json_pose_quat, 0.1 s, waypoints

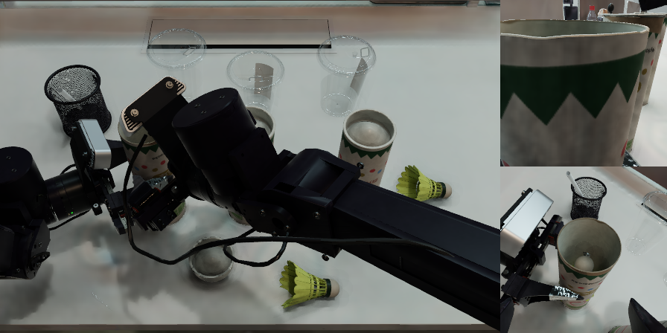R 370 114 211, 61 57 -55, 72 -68 10, 83. L 431 151 118, 47 -88 -4, -88 -47 -1, 65. Camera -4 9 702, 59 1 -81, 1 -100 -1
{"right": {"position": [0.370, 0.114, 0.211], "rotation": [0.145, -0.798, -0.371, -0.453], "gripper": 0.083}, "left": {"position": [0.431, 0.151, 0.118], "rotation": [0.352, 0.619, -0.373, 0.595], "gripper": 0.065}}

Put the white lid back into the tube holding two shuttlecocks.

{"right": {"position": [0.318, 0.065, 0.121], "rotation": [0.133, -0.796, -0.374, -0.458], "gripper": 0.084}, "left": {"position": [0.431, 0.152, 0.118], "rotation": [0.353, 0.621, -0.373, 0.593], "gripper": 0.024}}
